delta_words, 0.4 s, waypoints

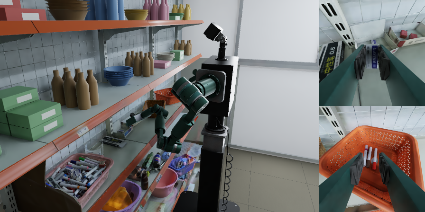R 160 646 2246, -72 58 39, 48 1 88, 28. L -212 683 1503, -63 59 50, 62 1 78, 20. Camera 779, 0 34 94, 100 0 0

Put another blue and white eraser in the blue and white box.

R right 0 tipaway 0 open 1 L right 1 away 7 ccw 1 close 20
